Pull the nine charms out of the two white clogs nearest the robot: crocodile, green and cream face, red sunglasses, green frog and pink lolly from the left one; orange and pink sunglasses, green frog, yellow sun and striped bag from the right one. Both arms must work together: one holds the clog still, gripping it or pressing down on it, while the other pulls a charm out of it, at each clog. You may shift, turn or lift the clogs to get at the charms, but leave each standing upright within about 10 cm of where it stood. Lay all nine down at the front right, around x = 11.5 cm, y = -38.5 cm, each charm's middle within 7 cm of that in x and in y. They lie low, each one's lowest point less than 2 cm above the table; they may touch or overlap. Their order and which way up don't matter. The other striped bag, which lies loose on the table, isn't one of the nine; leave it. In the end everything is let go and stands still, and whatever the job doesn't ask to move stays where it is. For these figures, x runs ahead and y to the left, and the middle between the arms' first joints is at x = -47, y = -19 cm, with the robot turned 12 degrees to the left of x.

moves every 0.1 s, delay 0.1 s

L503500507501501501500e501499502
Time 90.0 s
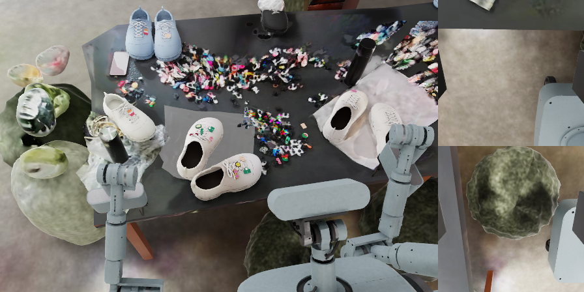C560 R632776371501600497518497402088e613761317 L422785351498600501598502518088e430764286

L514500527505506504500e504497508
L527497549510511508500e509495515
L540493564513515511500e513492521
L552488573516519514500e515489524
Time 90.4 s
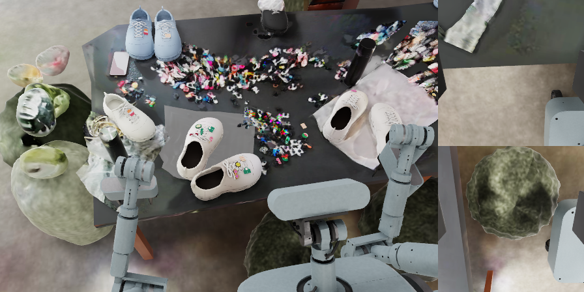C560 R632776371502600497519497402088e613761317 L430785366490599511599509508088e433762290

L561482575518522515500e517488525
L567477569518523514500e517487524
L566475557518521513500e516488521
L555478541515516511500e513491515
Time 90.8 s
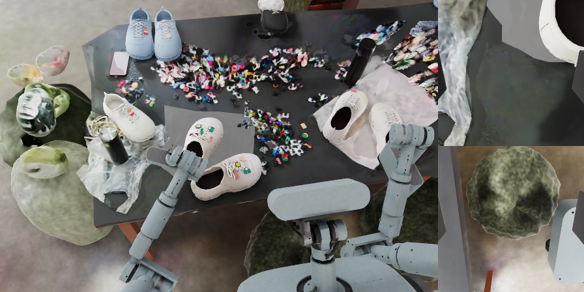C560 R632776371501600497519497402088e613761317 L460775400478586546592534480088e440757301

L536486522508510506500e508494510
L515494508503504502500e503497504
L504498502
L502499500
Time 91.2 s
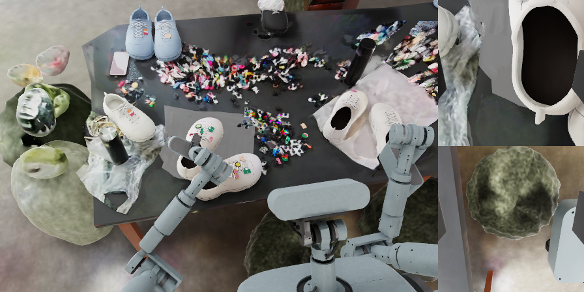C560 R632776371501600497519497402088e613761317 L469772406477581554588541475088e443755304

hold
L502499501
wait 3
L499506501500500500460
L497511502500500500460
L496513502500500500468
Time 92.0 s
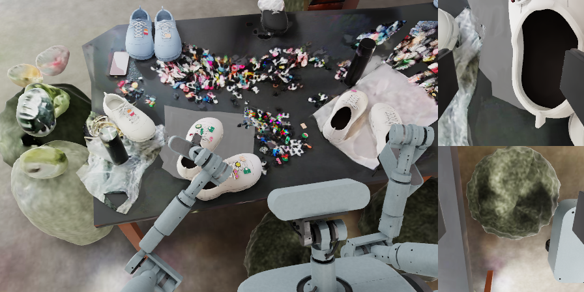C560 R632776371501600497519497402088e613761317 L469773407478581554588541475052e444756303

L496513503500499500486e512508490
L496514503500499500494e516509490
L498515502
L496514502
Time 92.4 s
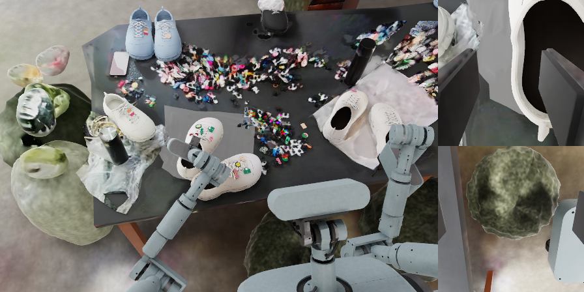C560 R632776371501600497519497402088e613761317 L467779408478581555588541476040e446758300

L497508501
L497508502e508503496
L497512503500499500500e509504495
L498514502
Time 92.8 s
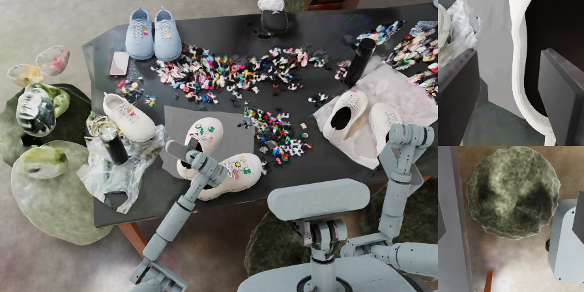C560 R632776371501600497519497402088e613761317 L465783409477581554588541476039e446760298

L497513503
L496513503
L496513502
L496513502499499500500e505503496
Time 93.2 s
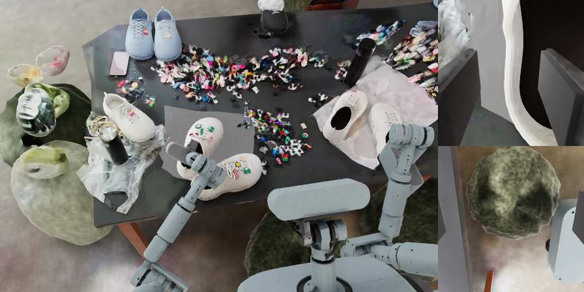C560 R632776371501600497519497402088e613761317 L465788411477581554588541476039e447761296

L497509502e507502497
L499508504500499500495
L498509507500500500495
L497509507
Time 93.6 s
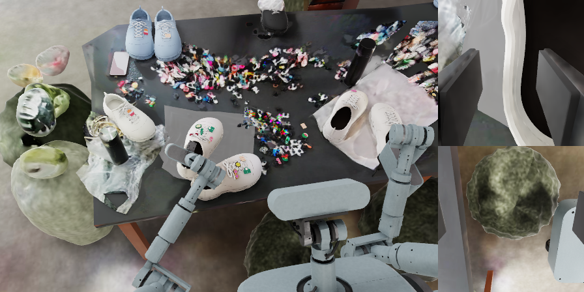C560 R632776371501600497519497402088e613761317 L463793412476581554588541477036e448761296

L497508506
L498507506
L499504504
L499504502500500500482
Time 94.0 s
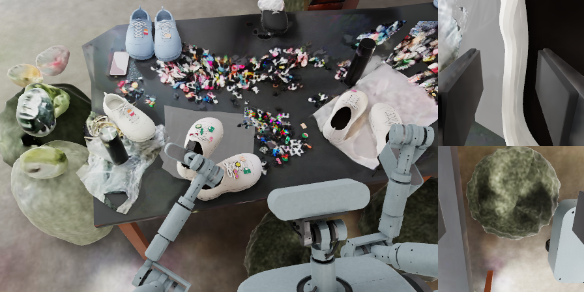C560 R632776371501600497519497402088e613761317 L462796415476581554588542477036e447761296

L498506501500500500482
L499503500500500500477
L500500500500500500481
L500500500500500500494
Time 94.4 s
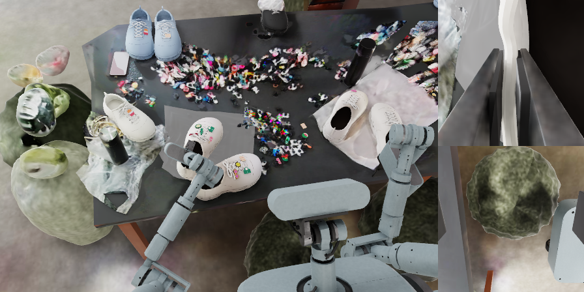C560 R632776371501600497519497402088e613761317 L462797415476581554588542477007e447761296

L500500500500500500494
L500500500500500500494
L498494501
L496489502
L495488503
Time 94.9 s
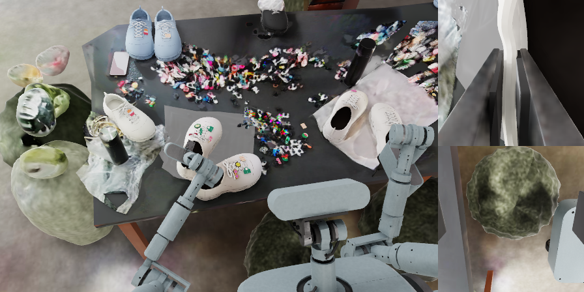C560 R632776371501600497519497402088e613761317 L461796415476582553588541476006e447760297

L495487504e503498503
L495488503e504498503
L498494502
hold
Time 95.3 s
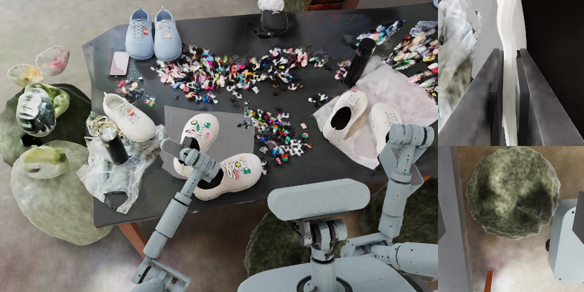C560 R632776371501600497519497402088e613761317 L459792416476581553588541476006e447759298

hold
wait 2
L497492503503502502495e494501499
L492472509509509509495e477501496
L490450511515517516495e457500493
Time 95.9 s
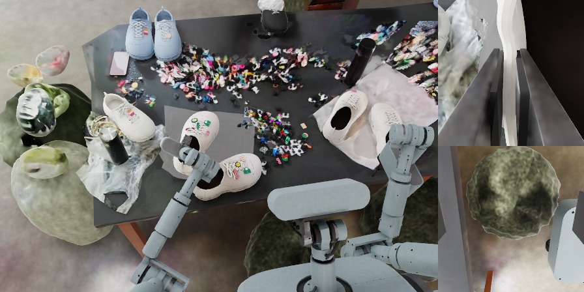C560 R632776371501600497519497402088e613761317 L458788418476578557586545475006e444759298

L498436505519524521495e442498488
L513435491519529524495e434493485
L526444476517530523495e434488483
L532460465513528519495e441486482
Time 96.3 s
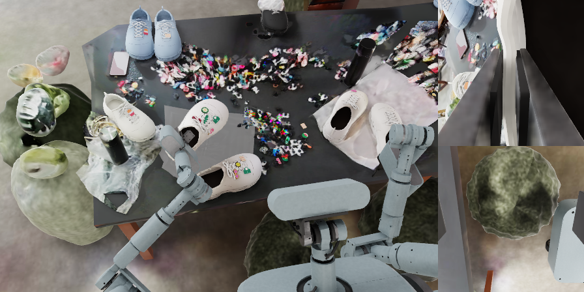C560 R632776371501600497519497402088e613761317 L462761417483551584554577465006e421757293

L529475464508523515495e454486485
L518488475504514509495e472490490
L506497490502505503495e489496496
hold
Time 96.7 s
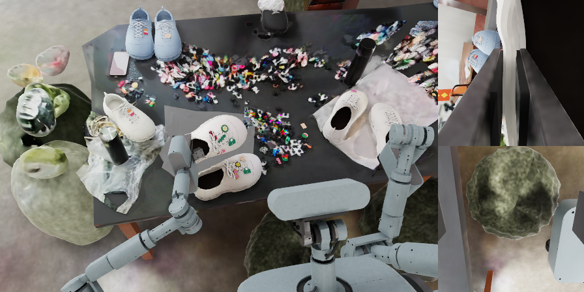C560 R632776371501600497519497402088e613761317 L472752405500540592527588462006e404753288

hold
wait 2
R499499505501498500500e501500501
R495496519506493498500e503500503
R488492537511486497500e505500505
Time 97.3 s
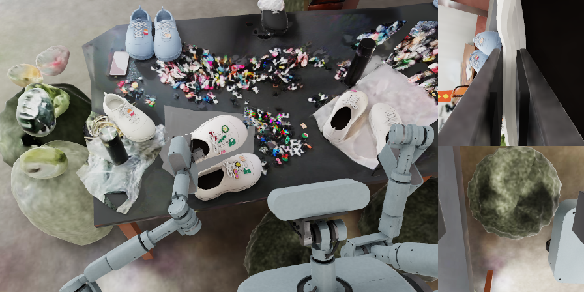C560 R632775373502600500521500402088e613761317 L472751405501539592527588462006e404753287

R479487551515479496500e508498508
R467480561519474495500e510498510
R452474566522470495500e512497512
R436470564523466494500e513497513
